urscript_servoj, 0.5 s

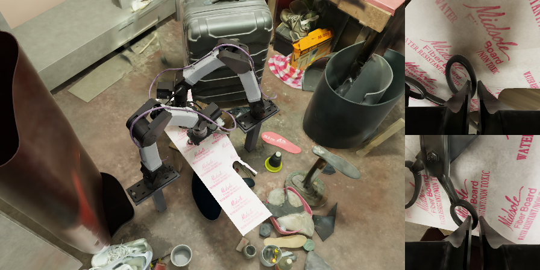R joints 95 90 43 -30 -11 7, -57 -31 311, -20 21 -96, 98 1 -21, 10. L joints -126 110 68 -42 -8 3, -167 5 308, 5 -15 -99, -78 61 -14, 9. Camera 553 -438 1566, -42 31 -85, 59 80 0
servoj([1.6538, 1.5738, 0.7591, -0.5281, -0.1894, 0.1194]) # right
rq_move(227) # right
servoj([-2.1907, 1.9171, 1.1803, -0.7334, -0.1335, 0.0486]) # left
rq_move(230) # left

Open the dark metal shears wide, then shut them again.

servoj([1.5798, 1.7016, 0.8618, -0.6201, -0.3197, -0.1731]) # right
rq_move(255) # right
servoj([-2.0586, 1.9946, 1.3084, -0.8201, -0.1456, -0.2906]) # left
rq_move(255) # left
